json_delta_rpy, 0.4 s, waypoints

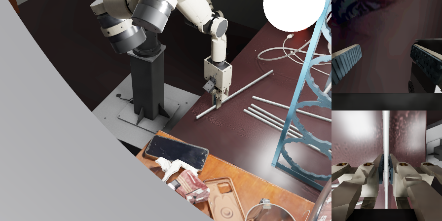R 498 -322 38, 4 10 -99, -93 36 0, 7. L 241 438 -404, 14 2 -99, -1 -100 -2, 76. Base. Camera 803 -1229 916, -35 63 -70, 87 49 0

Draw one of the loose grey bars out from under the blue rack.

{"right": {"position": {"x": -10.4, "y": -0.8, "z": -7.8}, "rotation": {"roll": 0.0, "pitch": -0.1, "yaw": 8.6}, "grip": 0.00}, "left": {"position": {"x": 0.2, "y": -0.1, "z": 0.0}}, "base": {"forward": 0.0, "left": -0.1, "turn_left": 0.0}}
